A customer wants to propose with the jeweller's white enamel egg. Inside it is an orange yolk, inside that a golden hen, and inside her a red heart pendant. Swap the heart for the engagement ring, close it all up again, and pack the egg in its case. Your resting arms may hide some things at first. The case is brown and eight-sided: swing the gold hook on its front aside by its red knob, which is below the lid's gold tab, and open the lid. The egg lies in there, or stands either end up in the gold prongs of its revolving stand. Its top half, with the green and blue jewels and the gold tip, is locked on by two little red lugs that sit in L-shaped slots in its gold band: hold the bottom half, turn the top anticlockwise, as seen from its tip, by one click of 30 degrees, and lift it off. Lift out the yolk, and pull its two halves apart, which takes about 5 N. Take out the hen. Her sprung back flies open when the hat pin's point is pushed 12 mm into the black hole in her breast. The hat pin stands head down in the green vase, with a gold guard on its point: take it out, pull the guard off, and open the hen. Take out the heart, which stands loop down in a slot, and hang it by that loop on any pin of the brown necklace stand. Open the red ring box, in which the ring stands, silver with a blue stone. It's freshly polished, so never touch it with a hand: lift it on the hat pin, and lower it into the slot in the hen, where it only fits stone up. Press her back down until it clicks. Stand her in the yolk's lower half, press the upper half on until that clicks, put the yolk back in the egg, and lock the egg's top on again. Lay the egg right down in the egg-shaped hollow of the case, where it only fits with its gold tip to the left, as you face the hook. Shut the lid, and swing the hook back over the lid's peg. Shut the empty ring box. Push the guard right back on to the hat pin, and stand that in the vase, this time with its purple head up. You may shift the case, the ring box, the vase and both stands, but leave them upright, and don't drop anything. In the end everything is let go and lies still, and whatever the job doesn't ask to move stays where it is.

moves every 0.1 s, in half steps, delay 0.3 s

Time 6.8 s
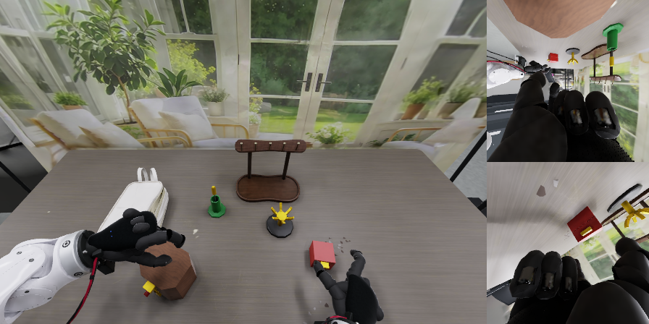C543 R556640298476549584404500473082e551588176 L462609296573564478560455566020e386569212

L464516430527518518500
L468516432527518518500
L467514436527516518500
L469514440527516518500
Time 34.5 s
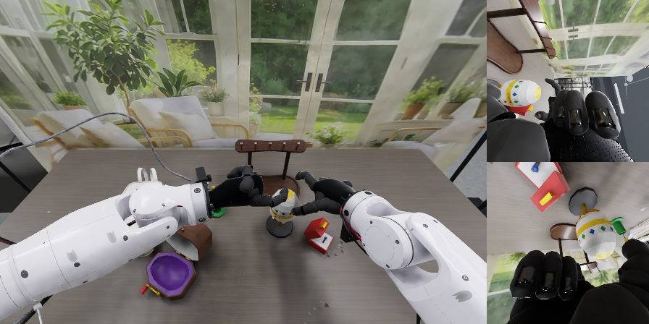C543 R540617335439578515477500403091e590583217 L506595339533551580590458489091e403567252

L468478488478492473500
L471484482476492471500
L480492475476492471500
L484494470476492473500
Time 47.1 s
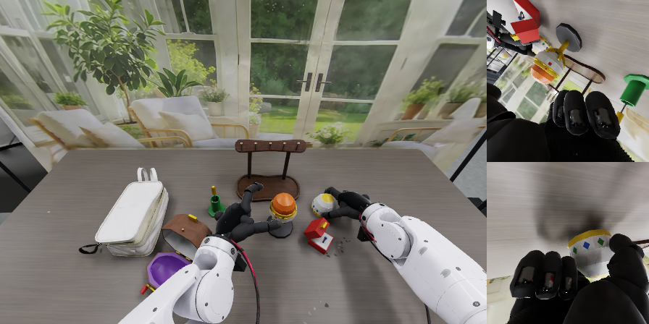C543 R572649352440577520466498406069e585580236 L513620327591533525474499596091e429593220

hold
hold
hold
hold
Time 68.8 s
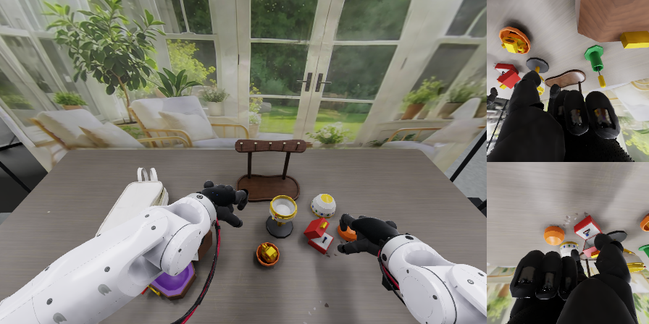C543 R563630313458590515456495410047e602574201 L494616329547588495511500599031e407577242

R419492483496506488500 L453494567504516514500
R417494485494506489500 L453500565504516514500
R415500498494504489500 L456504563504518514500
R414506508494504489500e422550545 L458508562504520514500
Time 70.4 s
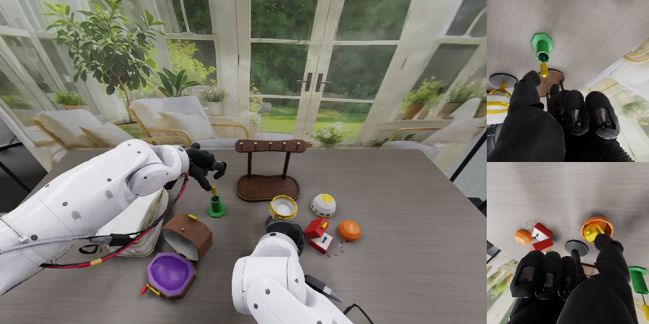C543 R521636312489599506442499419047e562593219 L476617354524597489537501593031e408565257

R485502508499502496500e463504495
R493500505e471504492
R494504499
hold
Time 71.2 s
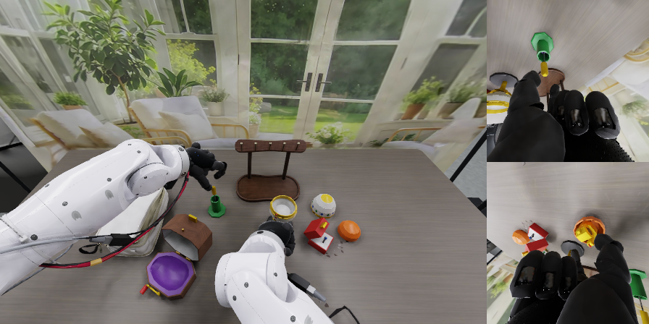C543 R518637313493600505440500420047e554594219 L476617354524597489538501593031e408565257

R498520500500502500500 L506526499
R500524498 L505534495
R498518500e478502487 L503530495
R498516500e475502483 L502524498
R497516496 L502520498
R500514498 L499520496
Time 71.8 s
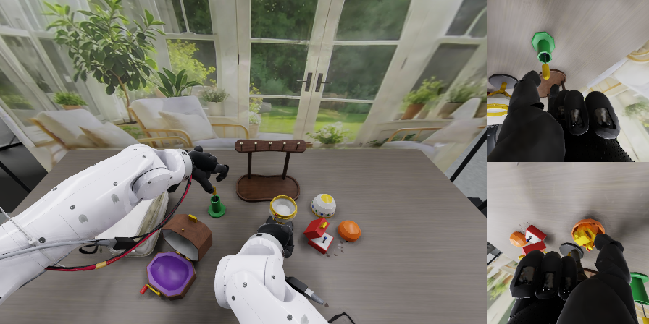C543 R518641313493600506440500420047e552594218 L477620354524596489538501592031e410566257

R500512500 L499522496
R500512500 L499522496
R500508500e482500490 L500516498
R500504500498502502460e482500490 L500510498498500500468
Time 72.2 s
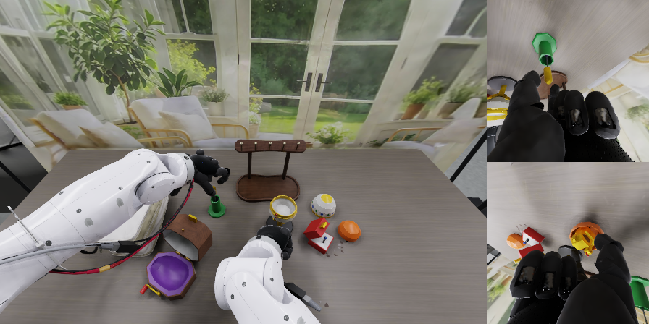C543 R517643313493600505440500420047e549595216 L478623353524596489538501593031e411567257

R498502498498502502460 L498506500498500500468
R500500500500500500478 L498504500500500500494
R500500500500500500482 L496504501500500502494
R500500500500500500482 L496504499500500502494
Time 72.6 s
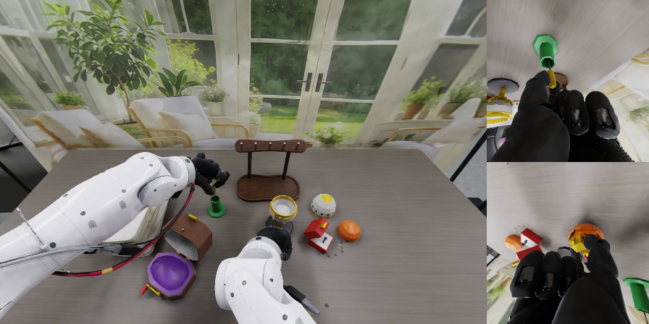C543 R517644313492600505439499421021e548595215 L478625353524596489538501592009e411568257

R500500500500500500482 L498504498
L498504498
L498504498
hold
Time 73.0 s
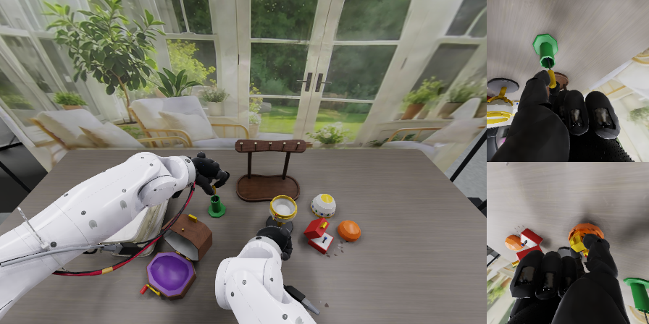C543 R517644313492600505439499421021e548595215 L478625353524597489538501592009e411567257

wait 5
R500474500 L500476498
R500446500 L500448498
R499444504502488500490 L503424506
R499456506502478500490 L506410511503500495494
R506474501502468500490 L505412509503500495494
R506482499502464500490 L507412509505502495494
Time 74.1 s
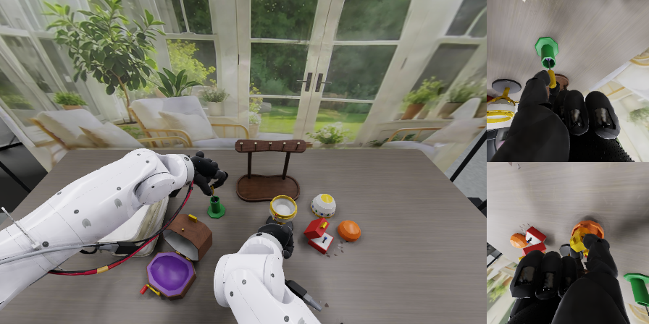C543 R517638313492600504442498419021e550595215 L477619352522597487538504592009e409566257

R514488496502464498490 L519424503501504480494
R512486496502462500490 L528434498497504466494
R516488496502464500490 L540450486497502462494
R520488495502464498490 L553458476497504462494
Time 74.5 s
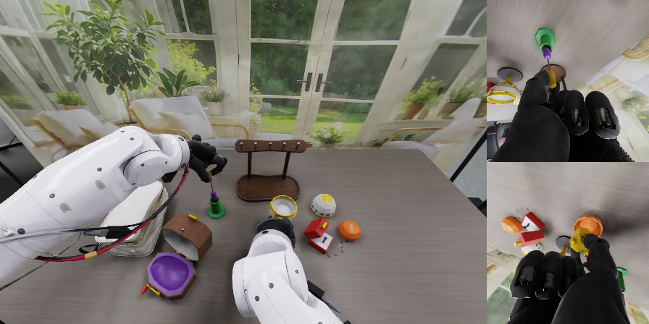C543 R517634312491600502463498407021e559594214 L479606352527595486539502592009e407564257

R516492498502478498490 L540472484498504474494
R516492498502482498490 L542476484499502478494
R509494495500476500490 L559472476498502472494
R514494498502478500490 L561474473498504472494
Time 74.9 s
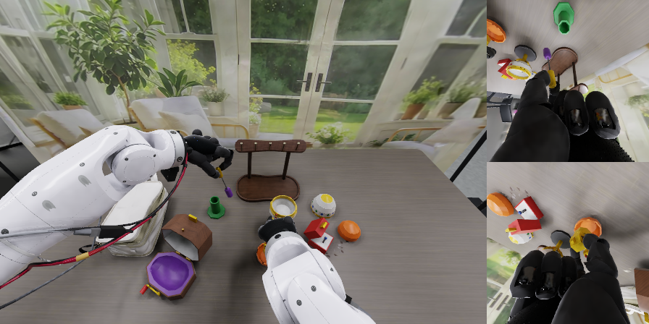C543 R520632311491600500486499401021e570593212 L486600348547586482541497591009e407566255

R516494498502478500490 L559476474498504474494
R513494494500474500490 L563474473498502472494
R516494496502476498490 L565474473498504472494
R518494496502476498490 L563472473498504470494
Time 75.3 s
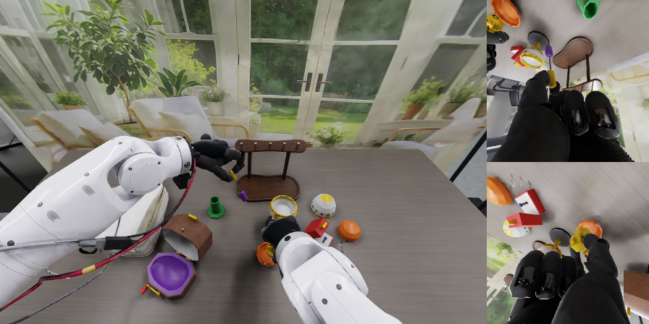C543 R520632310491600498503498400021e577590211 L496598343560577479541493591009e409570253

R515496494500472500490 L565470471498504468494
R516496498502478500490 L553474474496502474494
R520496497502474498490 L527480490500502486494
R519496491502466498490 L506482503501500494494
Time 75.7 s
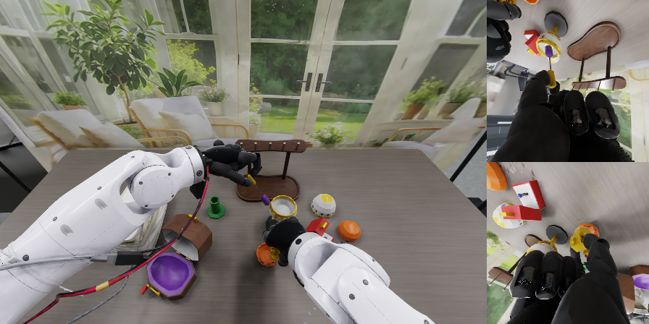C543 R522632308491600496522498403021e584587211 L509595336573563475541488590009e412574250

R525496494502464498490 L501484506
R525498494500464498490 L503484506
R527498494502464498490 L503484506
R527498494502464498490 L503484506
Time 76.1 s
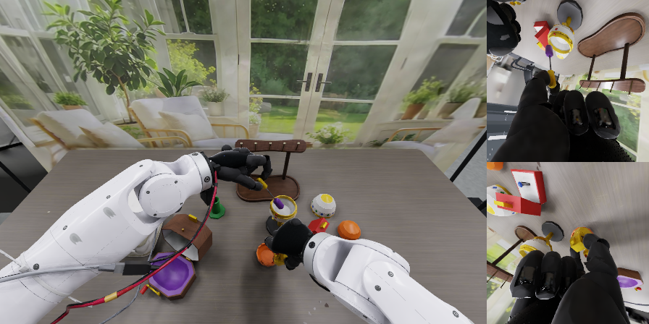C543 R525631305492600494544498410021e592582212 L512594334576559473542487590009e414576249

R525500494500464498490 L501486506
R523502495502464498490 L501490504
R523502495502464500490 L502494502
R523504493500464498490 L502498500
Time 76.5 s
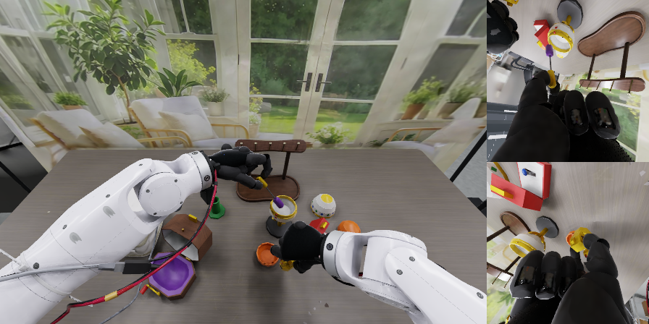C543 R528631303494600492566498425021e599576215 L512593335577559474541486590009e414576249

R522504495500464498490
R520504495500462498490e522462541
R520506495500462498490e523458547
R522506497502464498490
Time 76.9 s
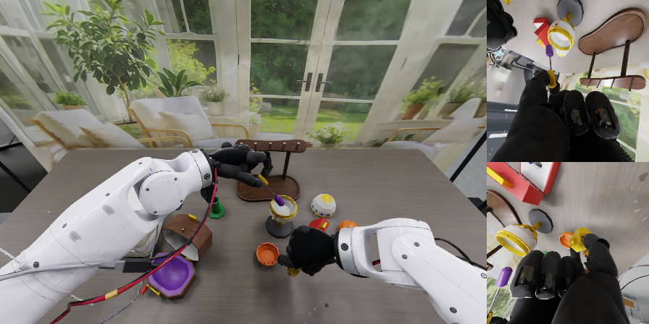C543 R532632300497600491584498446021e603571220 L512592335577559474541486590009e414576250

R518506497502464498490
R516508498500464498490
R514508500500464500490e502462556
R510506501500462500490e498460561
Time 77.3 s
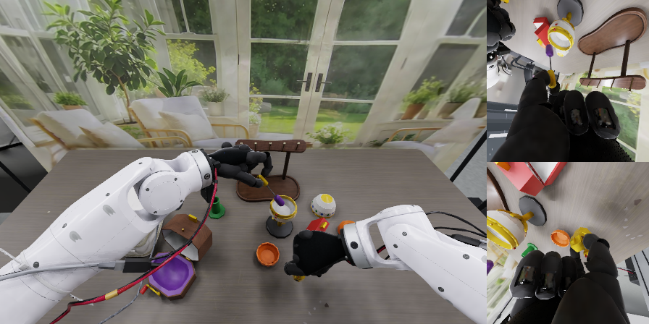C543 R535634298499600491596498471021e605565228 L512592335577559474541486590009e414576250

R514508502501462496490
R509508505502464498490
R503508504500464500490
R503510506500462500490
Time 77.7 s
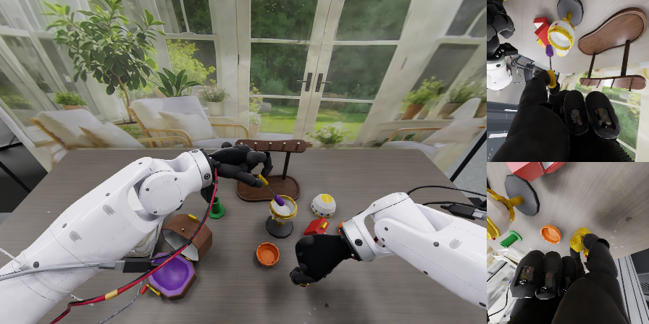C543 R537636297502600490600498498021e604560238 L512592335577559474541486590009e414576250

R501512508502476500490
R499514508502492498490e488488526
R500516502e494490517
R502514502502496498490
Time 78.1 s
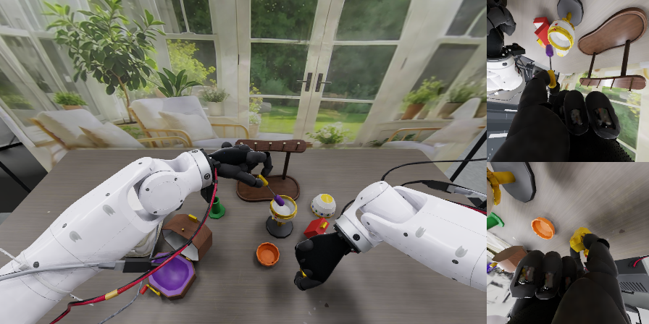C543 R538638297504600491598498521021e600558246 L512592335577559474541486590009e414576250

R502514502
R499512504500496502490
R498510502
R500506502
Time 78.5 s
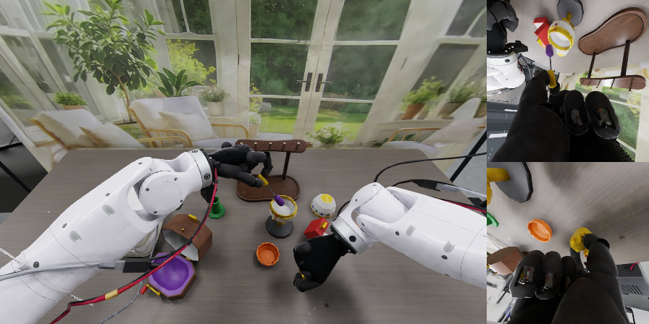C543 R538642297505600492597497522021e599557249 L512592335577559474541486590009e414576250

hold
hold
hold
hold
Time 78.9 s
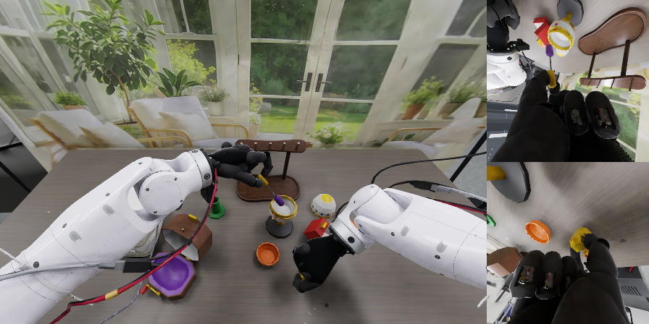C543 R538643297504600491597498523021e597557250 L512592335577559474541486590009e414576250

R500504502
R500510502
R500514500498500502490
R500510498498500502531
R502506498498500500531
R502502498500500498522
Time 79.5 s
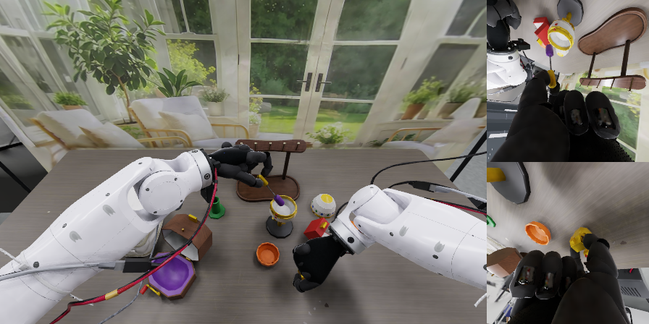C543 R538644297503600491597499524021e597558250 L512592335577559474541486590009e414576250

hold
hold
hold
hold
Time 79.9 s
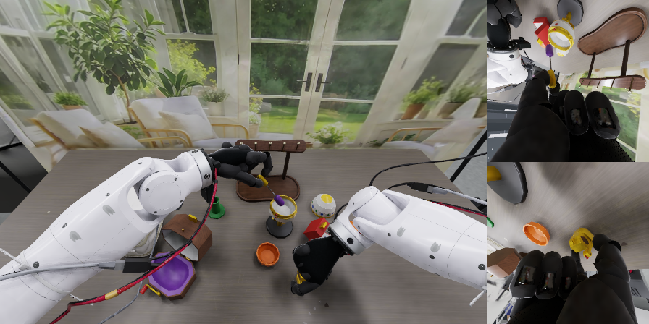C543 R538645297504600491597499524045e596558251 L512592335577559474541486590009e414576250

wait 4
R500474500
R500446500
R498446502497508508500
R498462500494516513500
R503484490488524516494
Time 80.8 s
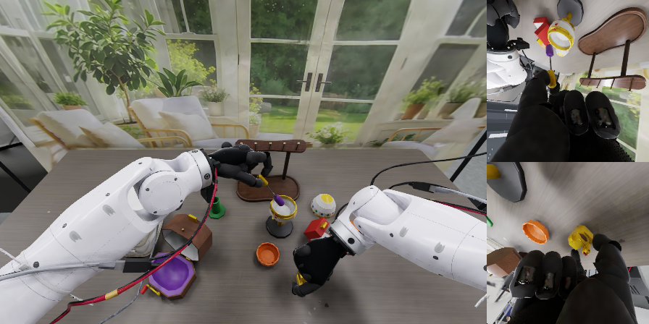C543 R538641296504599490597498524045e598557249 L512592335577559474541486590009e414576250

R500494484487528520494
R503500479485528520500
R503500479485528520500e520500471
R504498483484530518500e520498471
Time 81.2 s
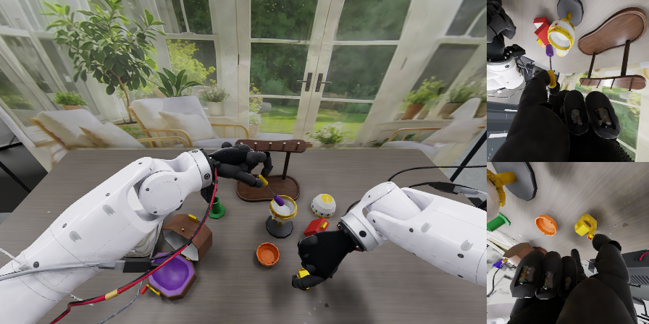C543 R537635295490598484599511508042e602556245 L512592335577559474541486590009e414576250

R507500481484528516500
R506496485484528518500
R507496489484528518500
R509494493484528518500
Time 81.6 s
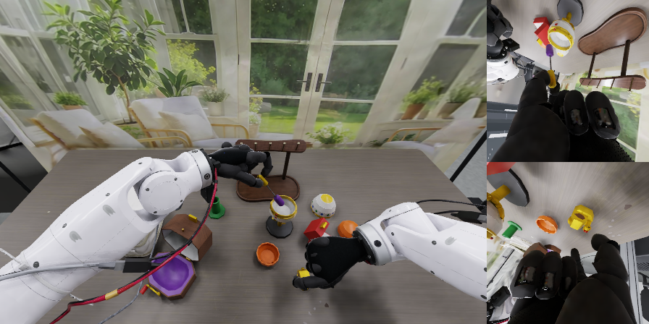C543 R537634292473593477596525485042e606557239 L512592335577559474541486590009e414576250

R511492494484530518500
R514490500484530518500
R517488504484528516500
R518486510484528516500
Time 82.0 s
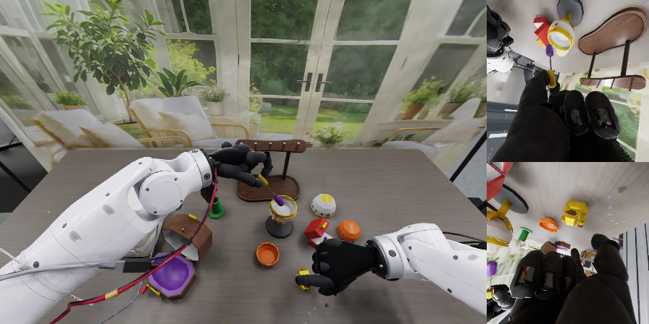C543 R539632291455585474586534463042e608558233 L512592335577559474541486590009e414576250

R520484511482528517500
R520482513482528517500
R521480519482528517500
R521478521482528517500
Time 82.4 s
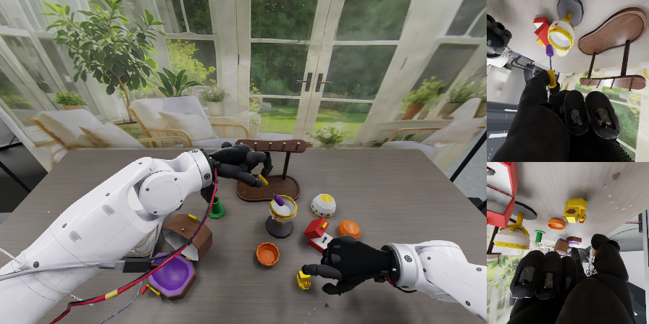C543 R542629293439575475572539442042e610558228 L512592335577559474541486590009e414576250

R522476525482528517500
R524476527482526519500
R522474529482526519500
R523474531480526517500 L506496487498502486494
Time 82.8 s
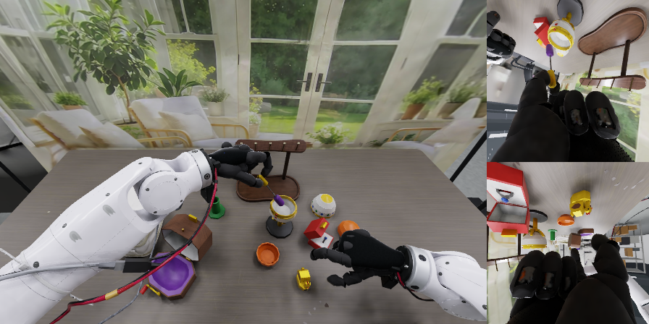C543 R546624298426564480553538424042e612557224 L512592335577559474541486590009e414576249

R521472531480526517500 L513494476494504475494
R517470534482526519500 L514500468490504471494
R513472535482524519500 L514500468490504471494
R509472533480524519500 L514498468492504469494
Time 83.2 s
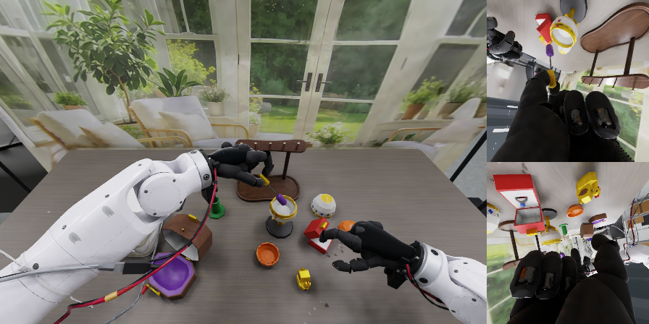C543 R550618304415551488532532411042e613556222 L513591333581551472541483589009e414577248

R504470532480524519500 L514498470492504469494
R498472529480524519500 L507502481494502483494
R492474527483524521500 L503504494
R483474521483522521500
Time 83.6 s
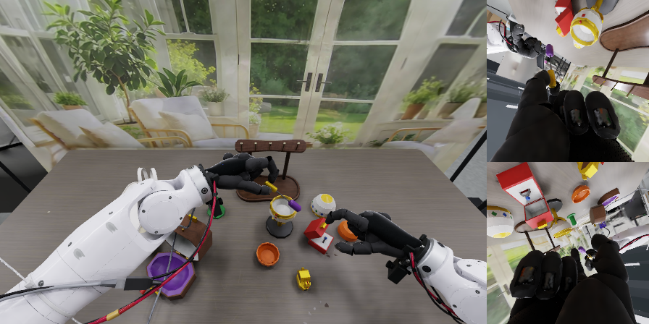C543 R553612312407537498511522403042e615554221 L516589327589531467540479589009e416581244

R476476517481522523500
R471480512485520522500
R469486506488516518500
R473488506490512516500
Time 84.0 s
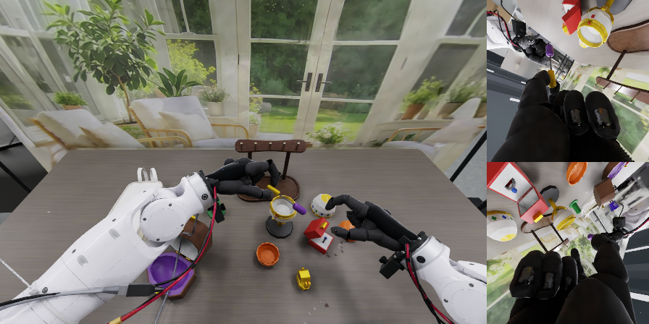C543 R550607317403523511491509401042e615553219 L516590326590529467540479589009e417582242

R482490504493506509500
R486492504495506507500
R486494504495508509500
R486492502495510511500
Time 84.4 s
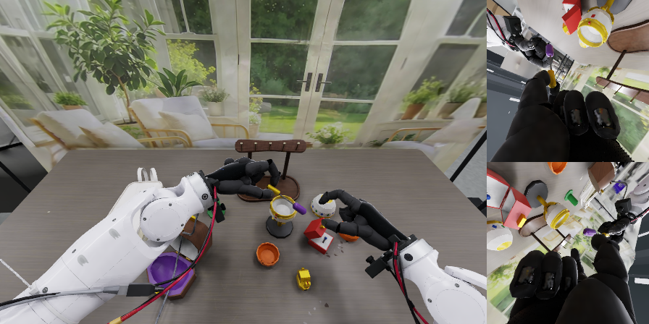C543 R546604318403514518482500402042e615553219 L517590326590528467540480589009e417582242

R484492502495508511500
R484492502495508511500
R488494504495508509500
R492498501497504505500
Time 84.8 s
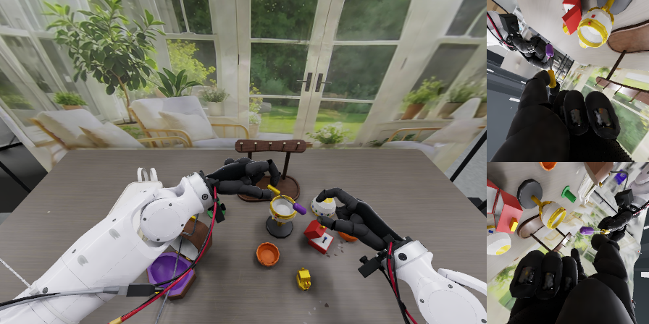C543 R543603319403508523476495403042e615554218 L517590326590528467540480589009e417582242

hold
hold
hold
R485502506
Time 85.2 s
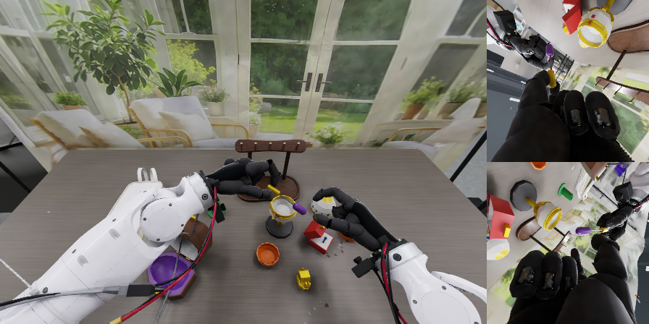C543 R542602319404505526474492404042e614555219 L517590326590528467540480589009e417582242

R473504510500502498500
R469502510
R473502508502502498500
R478502505
R480500505
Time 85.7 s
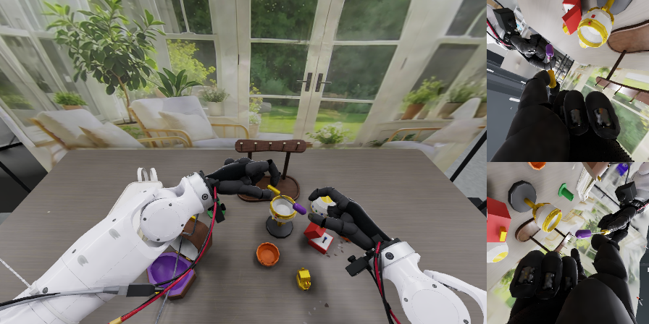C543 R538603320404507527473492404042e613557219 L517590326590528467540480589009e417582242

R484498504
R484498504
R484500504
R484500504
